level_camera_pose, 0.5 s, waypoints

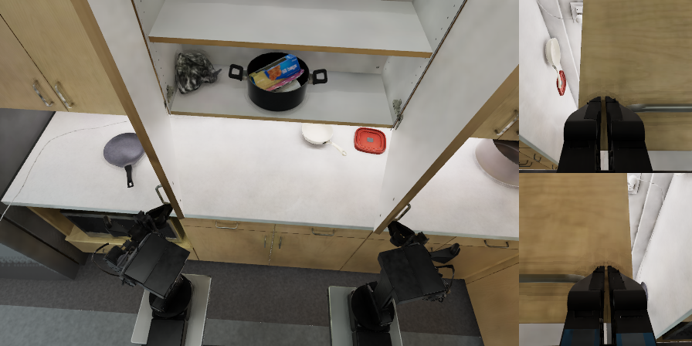R 412 826 383, -35 2 94, 4 100 0, 2. L -258 828 429, 49 2 87, 3 -100 1, 3. Camera 1183, 2 83 55, 100 -2 0
R603707346465502594504600500002 L435707357549502587503400501003

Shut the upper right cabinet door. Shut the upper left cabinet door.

R569707367447500584499600500002 L469708374563500577500400501003
